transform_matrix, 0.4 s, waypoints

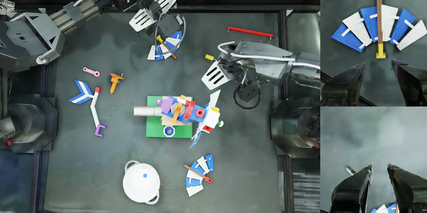R 172 -169 52, 3 1 -100, -64 77 -1, 21. L 326 21 43, -16 -17 -97, -64 77 -3, 38. Camera 2 -4 694, 9 2 -100, 1 -100 -2
right matrix: -0.767 -0.642 0.027 0.172 -0.641 0.767 0.012 -0.169 -0.028 -0.008 -1.000 0.052; gripper: 0.021
left matrix: -0.755 -0.637 -0.156 0.326 -0.614 0.770 -0.171 0.021 0.229 -0.033 -0.973 0.043; gripper: 0.038

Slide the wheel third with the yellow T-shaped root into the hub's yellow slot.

right matrix: -0.767 -0.641 0.027 0.172 -0.641 0.767 0.013 -0.169 -0.029 -0.007 -1.000 0.052
left matrix: -0.750 -0.638 -0.176 0.320 -0.619 0.770 -0.153 0.021 0.234 -0.006 -0.972 0.018
